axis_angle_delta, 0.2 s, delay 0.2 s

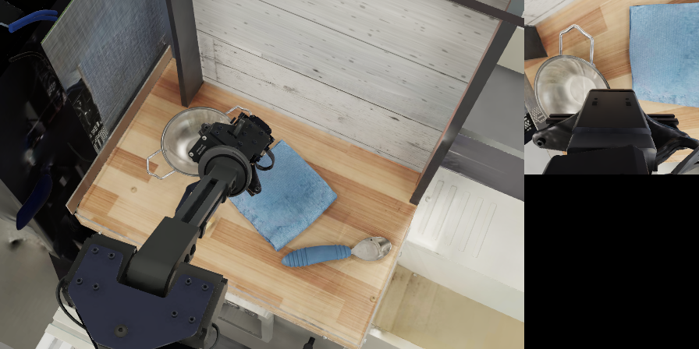R 304 84 58, 13 29 -95, -34 -89 -32, 5. Camera 3 -117 853, 36 18 -92, 45 -90 0

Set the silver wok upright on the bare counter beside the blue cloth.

position: -0.5 1.3 -3.0; rotation: 0.24 0.95 -0.20 1.4; gripper: 0.0
